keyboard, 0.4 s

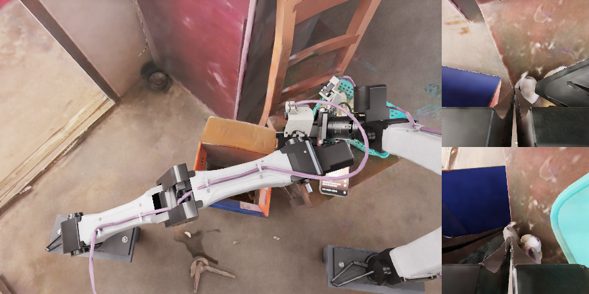R 182 705 223, -78 58 24, 62 76 16, 0. L 149 717 208, 0 73 68, 100 0 1, 1. Camera 735, -4 96 28, 100 4 0

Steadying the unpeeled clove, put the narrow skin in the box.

L> r19 s5 x1
